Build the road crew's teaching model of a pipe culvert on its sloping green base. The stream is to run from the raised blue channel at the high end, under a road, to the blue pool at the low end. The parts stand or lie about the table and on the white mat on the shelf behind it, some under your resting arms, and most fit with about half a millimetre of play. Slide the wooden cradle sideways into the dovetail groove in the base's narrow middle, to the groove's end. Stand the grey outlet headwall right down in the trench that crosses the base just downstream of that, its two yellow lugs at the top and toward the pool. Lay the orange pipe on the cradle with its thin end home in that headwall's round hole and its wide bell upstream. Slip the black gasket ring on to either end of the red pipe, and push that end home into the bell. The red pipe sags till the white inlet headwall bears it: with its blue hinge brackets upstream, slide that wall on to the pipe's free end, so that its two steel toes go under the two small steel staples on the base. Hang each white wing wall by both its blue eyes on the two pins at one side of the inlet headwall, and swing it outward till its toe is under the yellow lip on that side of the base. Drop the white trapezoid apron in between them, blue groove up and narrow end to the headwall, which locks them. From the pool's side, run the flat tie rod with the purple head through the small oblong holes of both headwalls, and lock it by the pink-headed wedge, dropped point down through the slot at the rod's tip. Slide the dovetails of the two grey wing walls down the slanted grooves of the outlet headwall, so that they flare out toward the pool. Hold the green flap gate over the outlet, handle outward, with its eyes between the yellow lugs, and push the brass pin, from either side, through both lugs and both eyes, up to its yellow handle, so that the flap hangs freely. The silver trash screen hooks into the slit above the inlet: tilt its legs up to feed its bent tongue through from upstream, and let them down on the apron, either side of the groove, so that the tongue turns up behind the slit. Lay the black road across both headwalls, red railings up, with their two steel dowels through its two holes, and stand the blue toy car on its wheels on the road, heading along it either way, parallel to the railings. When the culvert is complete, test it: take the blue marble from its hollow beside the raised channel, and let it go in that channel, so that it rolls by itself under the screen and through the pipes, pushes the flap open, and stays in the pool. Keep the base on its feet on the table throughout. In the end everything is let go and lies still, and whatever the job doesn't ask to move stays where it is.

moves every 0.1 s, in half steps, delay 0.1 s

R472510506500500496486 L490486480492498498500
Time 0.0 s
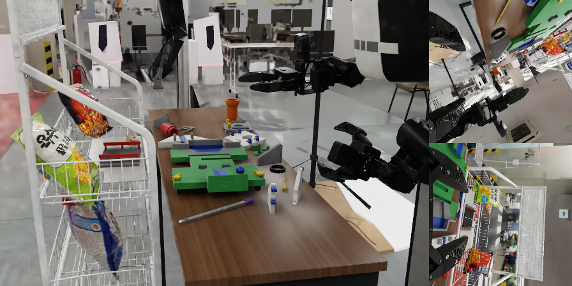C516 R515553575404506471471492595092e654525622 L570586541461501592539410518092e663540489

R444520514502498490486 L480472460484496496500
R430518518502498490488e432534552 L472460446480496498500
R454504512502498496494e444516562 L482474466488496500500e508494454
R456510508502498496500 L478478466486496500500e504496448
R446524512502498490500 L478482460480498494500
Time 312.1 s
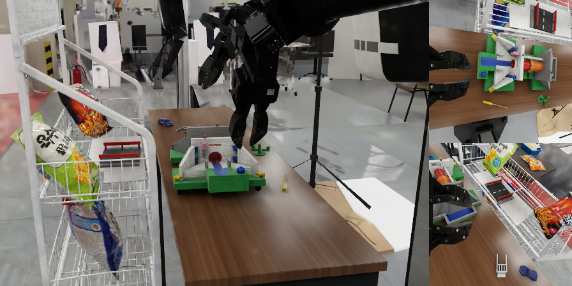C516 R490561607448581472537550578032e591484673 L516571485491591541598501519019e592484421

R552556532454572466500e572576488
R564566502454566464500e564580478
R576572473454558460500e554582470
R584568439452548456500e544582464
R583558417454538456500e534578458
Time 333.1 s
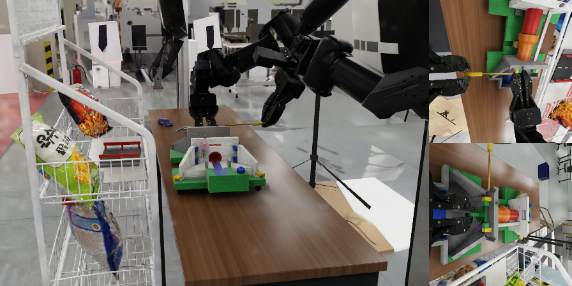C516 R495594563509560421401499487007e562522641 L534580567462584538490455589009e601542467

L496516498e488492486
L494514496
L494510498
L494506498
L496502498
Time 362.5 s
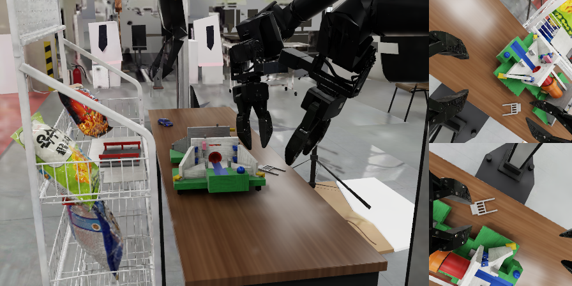C516 R526590543508596473419490442045e552516636 L544582490470593523563501578064e610496417

R458448516494534516488
R458448514494534516491
R456450514492532514492
R456452516492532514495
R452458520494534512500
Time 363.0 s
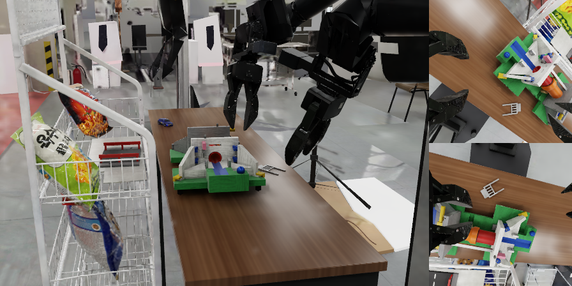C516 R514577547486594469408476470032e553514639 L544582490470593523563501578064e610496417

R452462516494534510500
R450472514492536508500
R448478516490536506500
R448490520490536502500
R446496522490536500500
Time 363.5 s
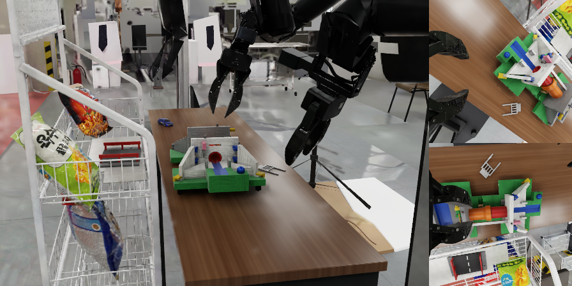C516 R501570552469591471405469502030e554517636 L544582490470593523563501578064e610496417

R446500522490536498500
R446502522488536498500
R448504522488538498500
R452512524490538496500e532564432
R450512524488538494500
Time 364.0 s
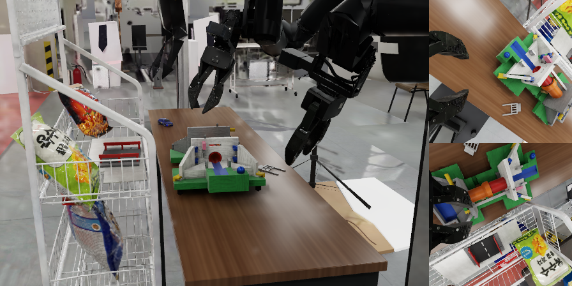C516 R487568557460588473411470535030e558528626 L544582490470593523563501578064e610496417

R446508526488538496500
R444504526488536498500
R448508526488536498500
R444506528486536500500
R448512524484536502500
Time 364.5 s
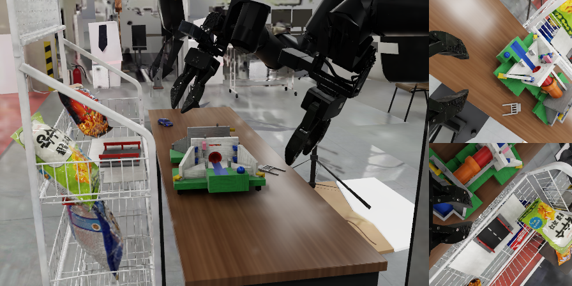C516 R473569562453586477427477564030e561536610 L544582490470593523563501578064e610497418

R454510524486532504500e522520432 L496502530
R462512516486526504500 L492504560
R466512516488522504500 L493506574
R468512518488522506500 L494512568
R466512518488522508500 L492516570
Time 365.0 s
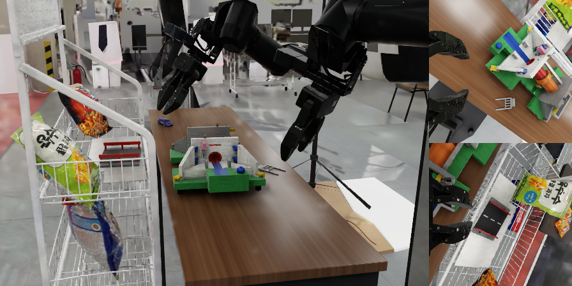C516 R461571567444581480446483582030e565539595 L542583500469593522563502578064e603502422

R470514514488520508500 L494518570
R468510516488520508500 L496524568
R466506516488522508500 L496528568
R468506518488522508500 L498528566
R466504516488520510500 L496532564e472546552
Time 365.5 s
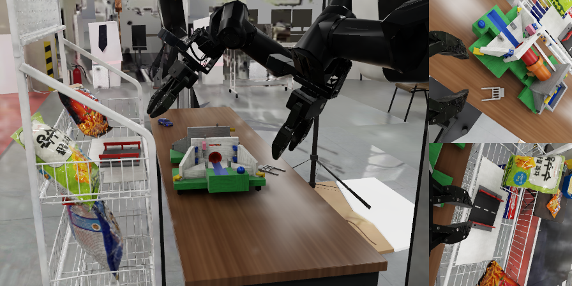C516 R452574570435574483463489592030e567540591 L540588517469592522563502578064e593512432

R466504518488520510500 L496536562e478546554
R470508518490520508500 L496534556
R482508512494512504500 L498522534
R486508508494510502500 L498520526
R484506508494510504500 L496522526500500498500
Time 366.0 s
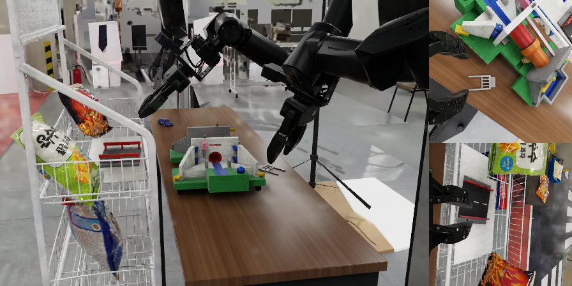C516 R445575573428568487478495597030e567541593 L539595529470593523563502578064e588520442

R486504510496510504500 L500520528
R488504506496508502500 L500516522
R492506504496506502500 L500514518
R492504504496506502500 L498512516
R494504504498506502500e498500518 L498510514
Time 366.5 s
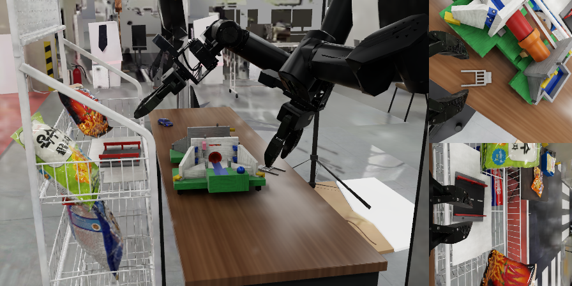C516 R442576574425566490485498599030e567541593 L538599534470593523563501578064e586523447

R494504504e498500522 L500510514
R492504508500504502500 L500510514
R494502502 L500510512
L500506508
Re498500512 L502502504
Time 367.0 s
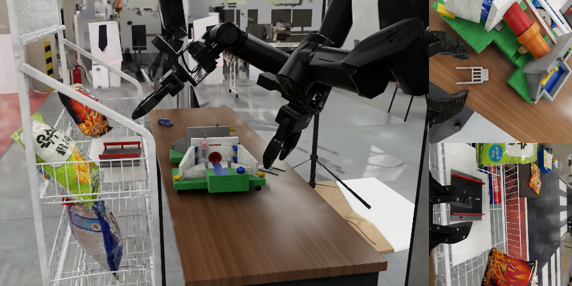C516 R440577575424565491488499599030e567541595 L538601537470593523563501578064e585524449

Re498500512
R498500504
hold
R500500496
hold
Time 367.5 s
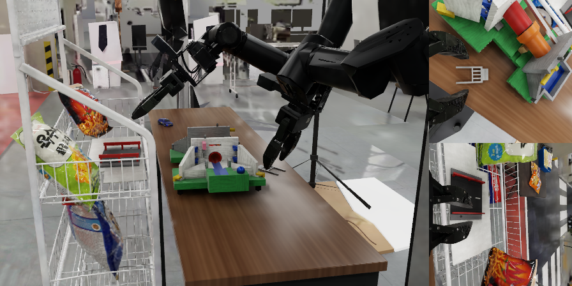C516 R440577575424565492488499599030e567540597 L538602537470593523563501578064e585524450

hold
hold
hold
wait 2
L498506500
L498512500
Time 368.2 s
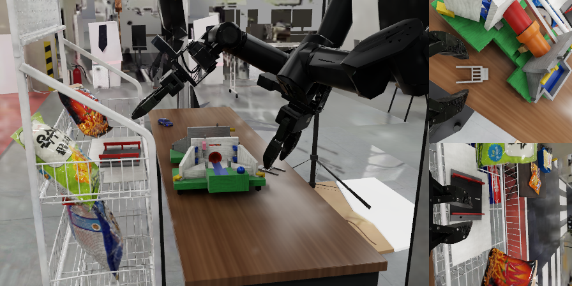C516 R440577575424565491488499599030e567540597 L538602538470593523563501578064e585524450

L498516500
L498516502
L498510502500498500460
L500502500500498500460
L500500500500500500464
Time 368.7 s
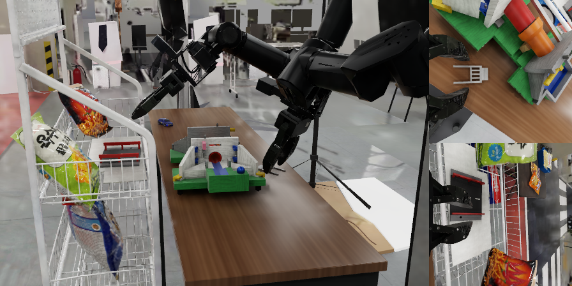C516 R440577575424565491488499599030e567540597 L538605538470593523563501578048e585525451

L498500500500500500482
L498500500500500500482
L498500498500500500482
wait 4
L498458498
L498418498
L490384504
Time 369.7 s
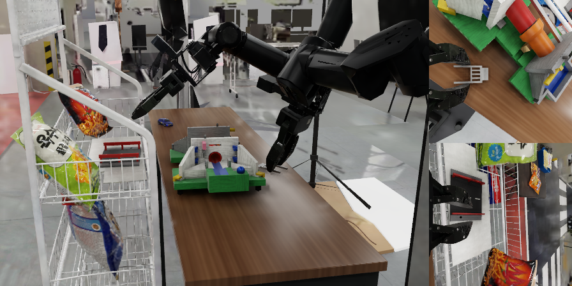C516 R440577575424565491488499599030e567540597 L539600537472593522562500578039e584523450

L490380500500504502490
L468394482498516502490
L446408466498528502490
L432438452498530502490
L430464452496530502490
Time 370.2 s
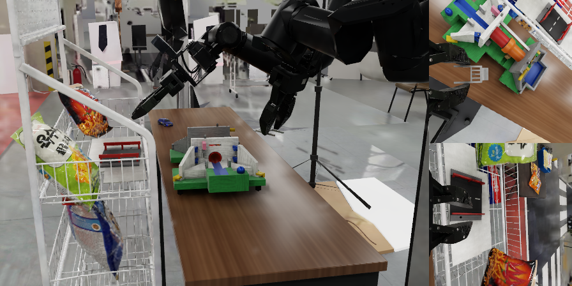C516 R440577575424565491488499599030e567540597 L533576533476594526573500568039e575511447

L450484464496520502490
L452482470498520502490e482454490
L450488464498530498490e480428478
L452486460496524502490
L452488458496528500490e486416476
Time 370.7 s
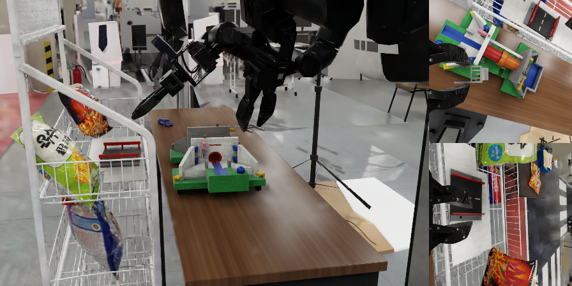C516 R440577575424565491488499599030e567540597 L521572524483594529586501551039e570500445

L448490452494532500490e486406480
L458494454492524502490
L460496454492524500490
L454496456496530498490
L456496456494522502490
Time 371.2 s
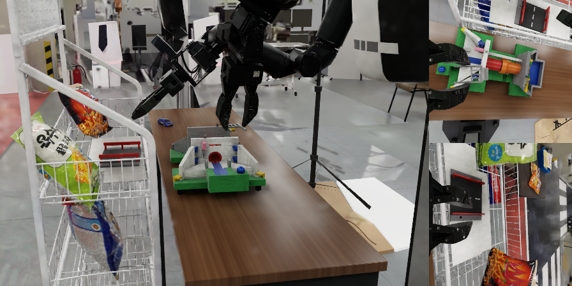C516 R440577575424565491488499599030e567540597 L510570515491595531596500527039e568484442

L468514462494516500490
L474522474496518498490
L472524470496516498490
L484514484498510500490
L494518492
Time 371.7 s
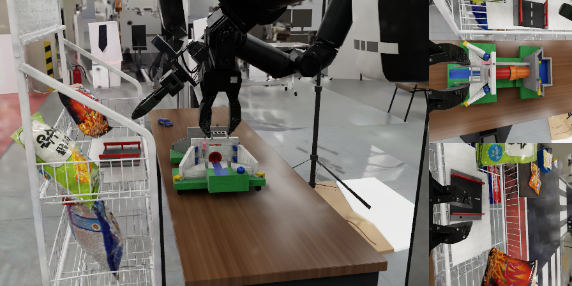C516 R440577575424565491488499599030e567540597 L502573507496596528599501511039e566480443

L500522502
L502526502
L504522502
L504518502
L502518502
